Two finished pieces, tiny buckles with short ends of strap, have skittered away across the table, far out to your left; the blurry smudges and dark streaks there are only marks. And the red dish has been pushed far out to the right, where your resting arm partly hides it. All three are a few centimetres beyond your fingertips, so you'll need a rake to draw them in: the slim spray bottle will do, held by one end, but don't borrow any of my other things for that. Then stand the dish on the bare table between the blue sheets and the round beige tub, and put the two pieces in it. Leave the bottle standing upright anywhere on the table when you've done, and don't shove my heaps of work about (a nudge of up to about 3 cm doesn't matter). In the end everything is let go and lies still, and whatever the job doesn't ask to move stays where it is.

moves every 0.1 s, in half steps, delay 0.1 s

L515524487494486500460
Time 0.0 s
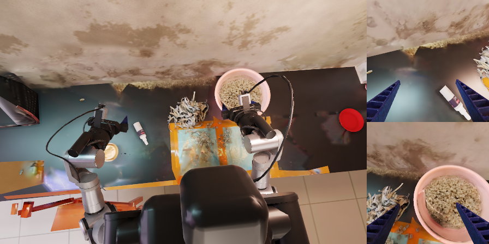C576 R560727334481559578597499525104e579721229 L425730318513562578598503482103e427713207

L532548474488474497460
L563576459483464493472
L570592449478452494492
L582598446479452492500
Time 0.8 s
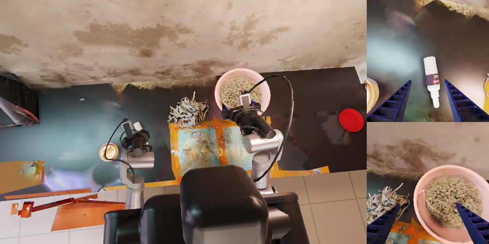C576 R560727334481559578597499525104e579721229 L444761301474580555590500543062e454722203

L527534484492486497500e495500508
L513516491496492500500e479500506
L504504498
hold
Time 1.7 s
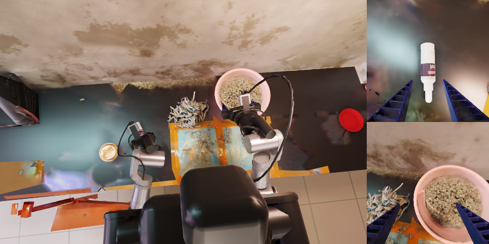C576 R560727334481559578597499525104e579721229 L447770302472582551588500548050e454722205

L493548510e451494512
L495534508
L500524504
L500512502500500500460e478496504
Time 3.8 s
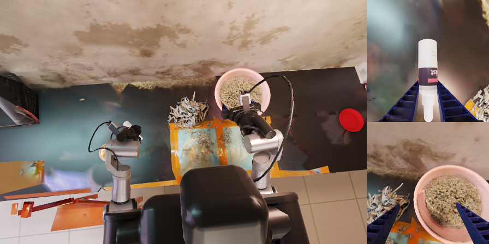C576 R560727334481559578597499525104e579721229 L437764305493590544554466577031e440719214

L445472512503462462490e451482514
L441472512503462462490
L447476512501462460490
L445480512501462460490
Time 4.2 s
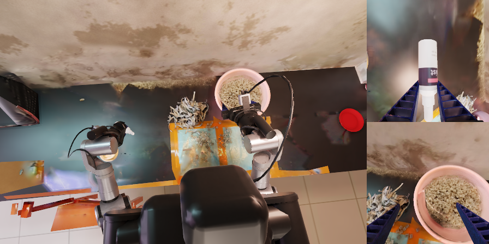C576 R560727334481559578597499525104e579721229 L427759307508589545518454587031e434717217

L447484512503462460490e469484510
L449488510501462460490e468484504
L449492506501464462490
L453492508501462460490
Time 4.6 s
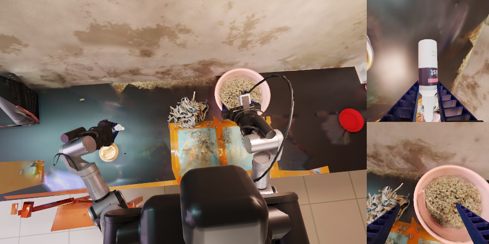C576 R560727334481559578597499525104e579721229 L417756309522584550481454587031e429715220

L453494510503462460490
L453496512503462460490
L453498510501462458490e481488507
L455500511501462458490e479486506
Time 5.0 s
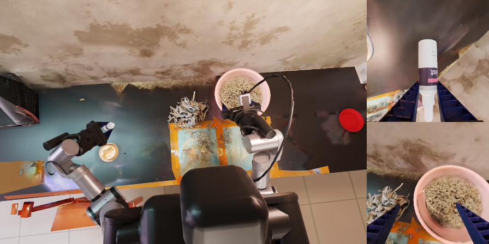C576 R560727334481559578597499525104e579721229 L409755312531575558445464576031e428713222

L453504508501462460490
L455502511503462460490
L453500510503462460490
L455502511503464458490
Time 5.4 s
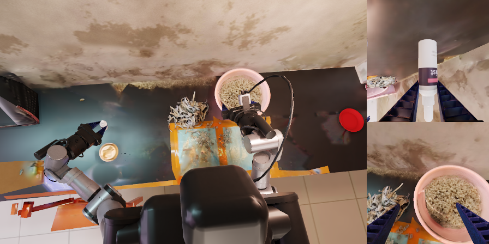C576 R560727334481559578597499525104e579721229 L400756313535565568419484557032e425711224

L463512509503470466490
L469520506500476476490
L484524503501488488490
L492524503
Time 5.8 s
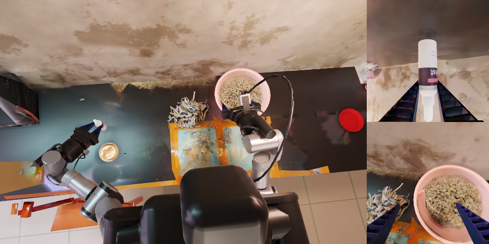C576 R560727334481559578597499525104e579721229 L394760314534558574410499543032e423709226

L498520502
L496512502
L496504502
L496504500
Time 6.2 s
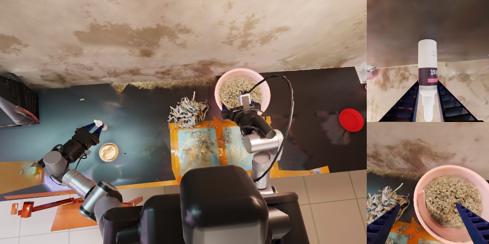C576 R560727334481559578597499525104e579721229 L394763315535557574410499543032e422709227

L498502498
L498502498
L498502498
L496502498
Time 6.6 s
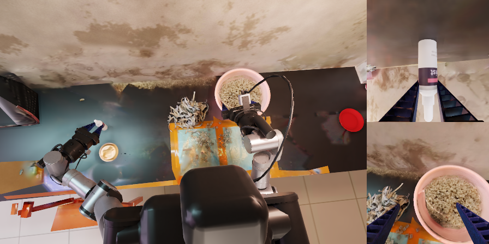C576 R560727334481559578597499525104e579721229 L394763315535557574410499543032e422709227

L496502498
L496502498
L496502498
L496502498
L496502498
L496502498
L498502498
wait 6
L500502498498500500521
L500502498498500500521
L500500500500500500517
L502498504
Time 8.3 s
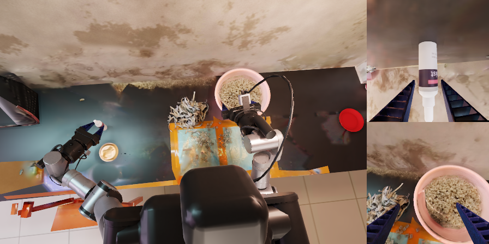C576 R560727334481559578597499525104e579721229 L394763314534558574409499542051e422709227

L502498502
L502496502
L504496502
L504494502501514510521
L504494502498526522521
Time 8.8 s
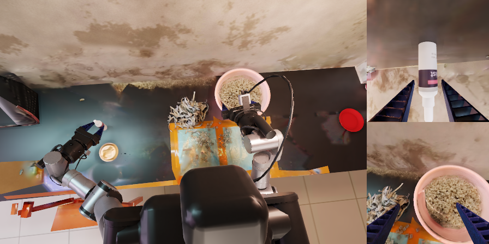C576 R560727334481559578597499525104e579721229 L394764314535559573411496545060e421708228

L502488506498534530511
L506488504499540534500
L504488504497540536500
L504490504497540536500
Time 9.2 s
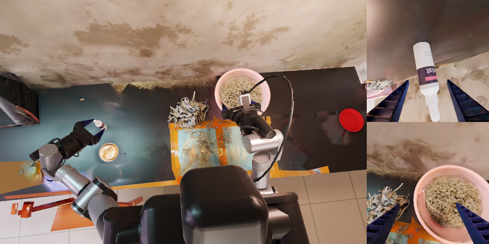C576 R560727334481559578597499525104e579721229 L394763314537570562429478567071e417703231

L504488506499542538500
L504488504497542538500
L506486504497542536500
L504486506499540536500
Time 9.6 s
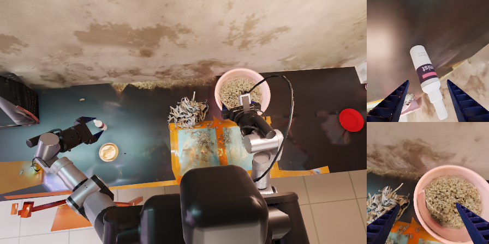C576 R560727334481559578597499525104e579721229 L394761314533581550460464585071e415700233

L502488504499540538500
L502488504497542538500
L502488502497542538500
L504488504497542536500
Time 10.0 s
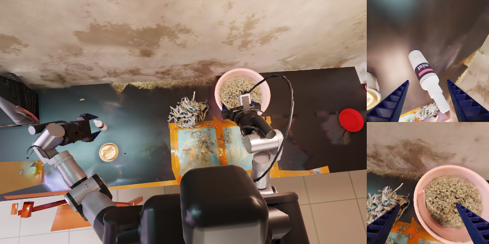C576 R560727334481559578597499525104e579721229 L394760314522589540497460592071e414699234

L504488504497542536500
L502490502497540538500
L504488502499540538500
L504492500497542538500
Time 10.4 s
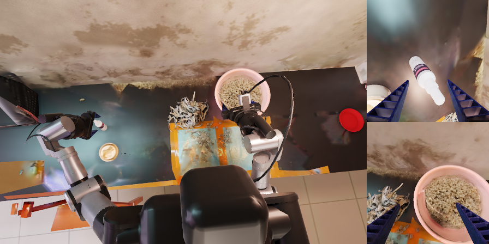C576 R560727334481559578597499525104e579721229 L393758314507594534535466587071e414699234

L502492500497542538500
L502490502497542536500
L502490500497540536485e485492485
L502490502497540538485e485492483
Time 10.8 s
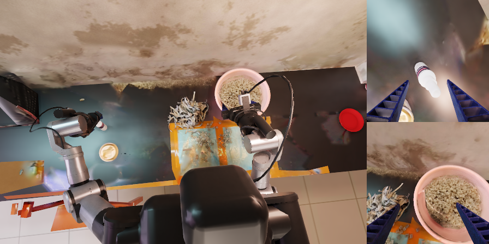C576 R560727334481559578597499525104e579721229 L393756314491594532566481573065e413699231

L504494500496536532491
L506494500498528526500
L502494500499520518500
L504498500499516512500
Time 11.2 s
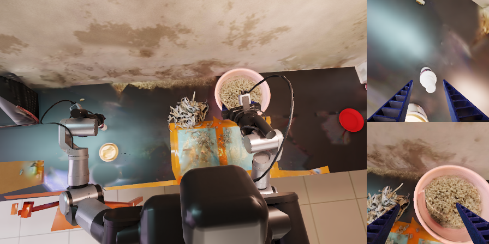C576 R560727334481559578597499525104e579721229 L393756314479592533582498558056e411698229

L500498502500508506500
hold
hold
hold
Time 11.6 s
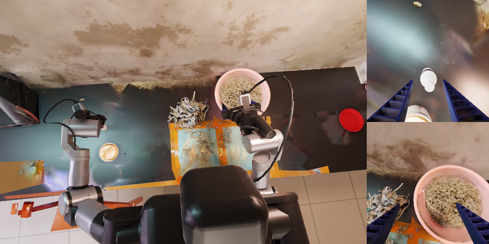C576 R560727334481559578597499525104e579721229 L393755314478591534584500555056e411698228

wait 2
L500496496500500500493
L499494492500500500493
L498496494500500500460
L498500498500500500460
L500500500500500500464
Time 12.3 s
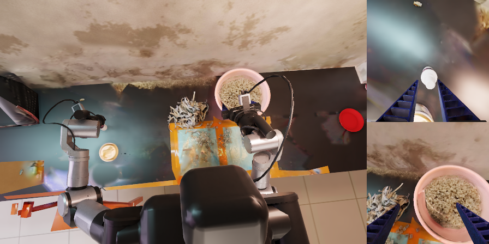C576 R560727334481559578597499525104e579721229 L393755313478591534584500554025e410698228

L500500498500500500475
L500500500500500500475
L500500500500500500476
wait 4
L487474511506498504490
L474450524510498507490
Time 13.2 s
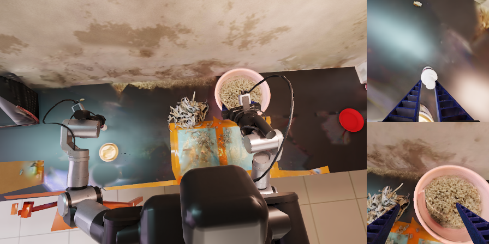C576 R560727334481559578597499525104e579721229 L393754313477591534584500555025e410698227

L454456547529498520490
L443480560544496529490
L448506550542496527490
L450508550540498527490
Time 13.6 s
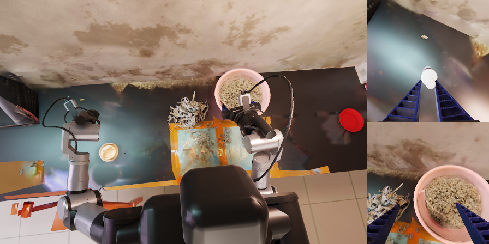C576 R560727334481559578597499525104e579721229 L381747325461573556582501557025e411700223

L463506537531498520490
L474510522519498511490
L487504513510498505490
L496502502
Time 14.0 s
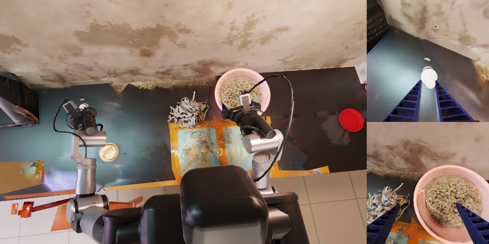C576 R560727334481559578597499525104e579721229 L375749331453559566581500558025e415705220

hold
hold
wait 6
L486504521
L471508542
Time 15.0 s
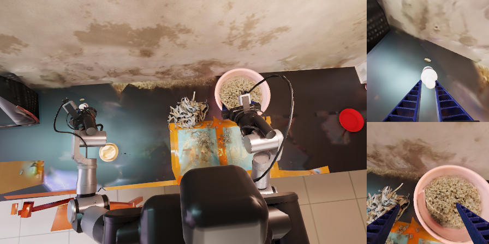C576 R560727334481559578597499525104e579721229 L374749332453559566581500559025e415704223

L459510563502502502490
L452512571
L459514559
L467510544
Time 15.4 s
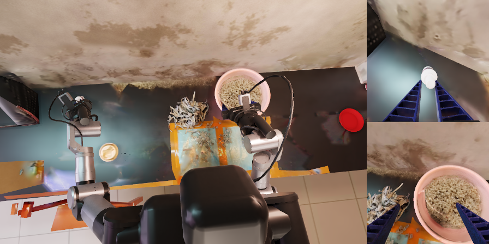C576 R560727334481559578597499525104e579721229 L366751345453557567582500558025e416700235

L476512530
L482510525
L491512513
L500514506
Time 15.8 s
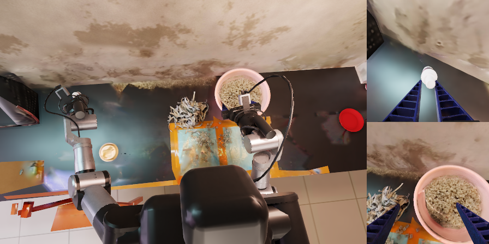C576 R560727334481559578597499525104e579721229 L361753349452557567581500558025e417697243

L502514502
L502508502
L502504504
L502504504
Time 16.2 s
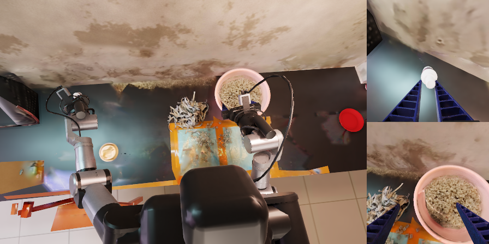C576 R560727334481559578597499525104e579721229 L361756349452558566581500558025e418697244

L506502496
L509500489
L512502479
L514502475
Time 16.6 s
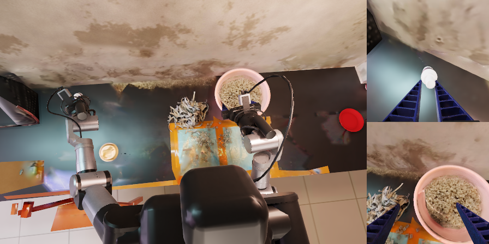C576 R560727334481559578597499525104e579721229 L363756347453558566581500558025e418699241

L516504473
L518504469
L521504465
L521504461
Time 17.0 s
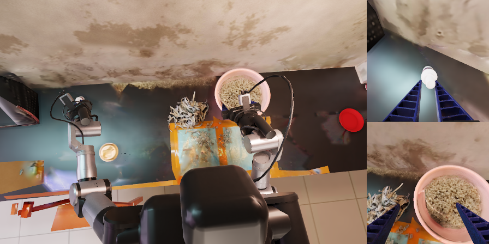C576 R560727334481559578597499525104e579721229 L366756341452557567581500558025e417702233

L523502460
L523502458e510524451
L523502456e512522451
L524500454
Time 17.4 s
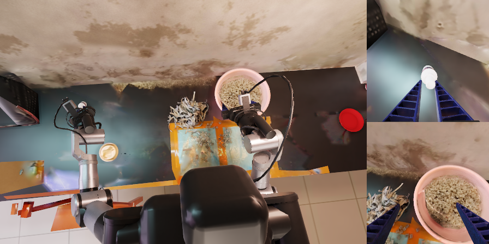C576 R560727334481559578597499525104e579721229 L371756333453558567582500558025e418706223

L524500454
L525500456
L526500454
L526500452
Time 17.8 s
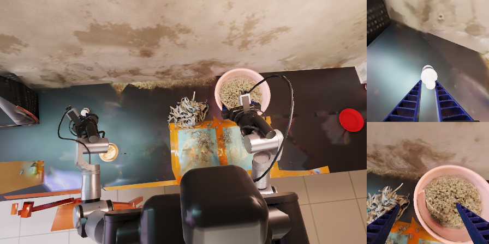C576 R560727334481559578597499525104e579721229 L376756323452558567582500558025e419709213

L509478461502496500490
L490456471500494500490
L454462446500486502490
L426484414500476502490
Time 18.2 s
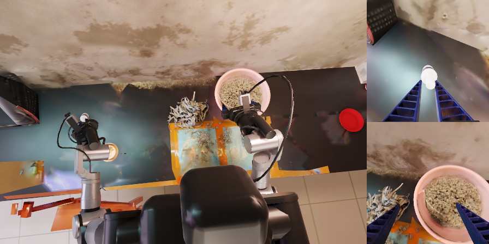C576 R560727334481559578597499525104e579721229 L374750315449557565578500562025e419708205

L414502391498470500490
L418496395500472500490
L418496395500472500490
L418498395498472500490
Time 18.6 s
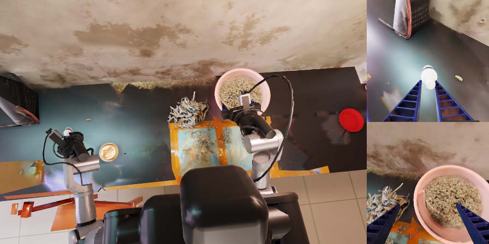C576 R560727334481559578597499525104e579721229 L356750293437557552564500577025e419706195

L418498395498472498490
L418498395500472498490
L416498393500470500490e508496475
L416498393498470500490e505496482
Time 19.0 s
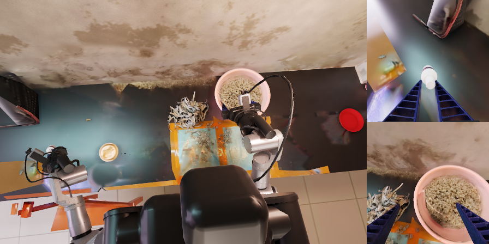C576 R560727334481559578597499525104e579721229 L339749271428558538546500589025e419704188

L420498398498472500490
L421498400498474500490
L440500423500480500490
L454498442500484500490
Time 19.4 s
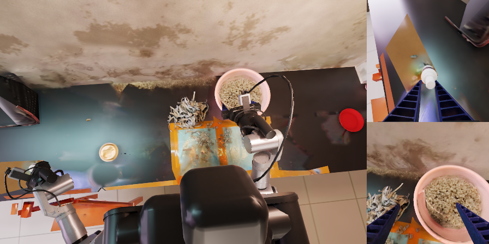C576 R560727334481559578597499525104e579721229 L324749252422558524530501596024e419702185

L471500464500490498490
L478498472500492500490
L489500485
L496500496
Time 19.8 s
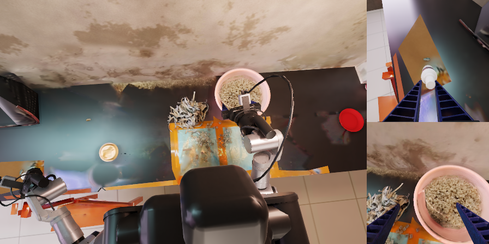C576 R560727334481559578597499525104e579721229 L319748246421558519524500597024e418701185

hold
hold
L474506504498500498490
L449510508
L425508514500500496490
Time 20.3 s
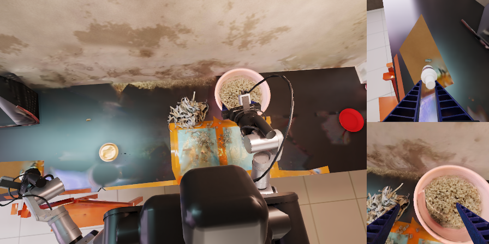C576 R560727334481559578597499525104e579721229 L314749247421559519524501597024e414699189

L415516516498498494490
L425512510
L447514510
L463516507
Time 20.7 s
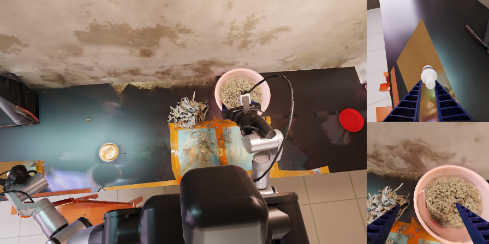C576 R560727334481559578597499525104e579721229 L299751250423561518523501597024e406694200

L471512508
L486516505
L496516502
L500512502
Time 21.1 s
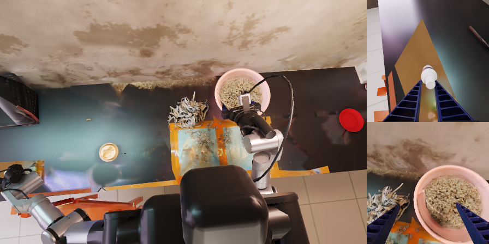C576 R560727334481559578597499525104e579721229 L296754250423561518523501597024e404693206

L502510504
L502506504
L502506502
L508504501
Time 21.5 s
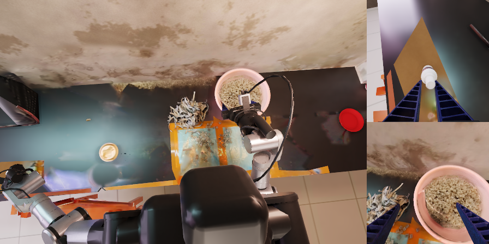C576 R560727334481559578597499525104e579721229 L296755250423561518523501597024e404693206

L514504501
L522502498
L526500496
L532502498
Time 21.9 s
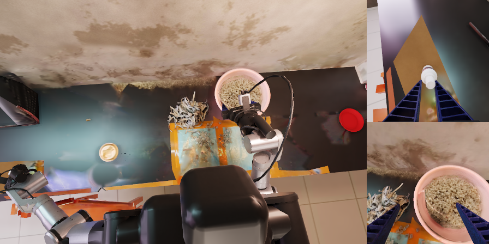C576 R560727334481559578597499525104e579721229 L300756250423561518523501597024e406695203

L534502499
L538502497
L542502495
L544500495
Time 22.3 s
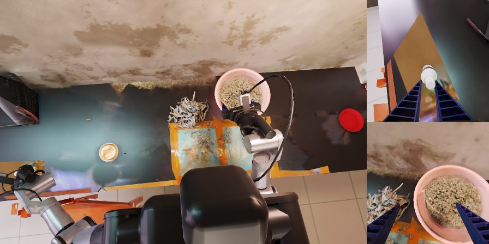C576 R560727334481559578597499525104e579721229 L308756250423561518523501597024e411699196

L546500496
L548500496
L548500496
L550498496
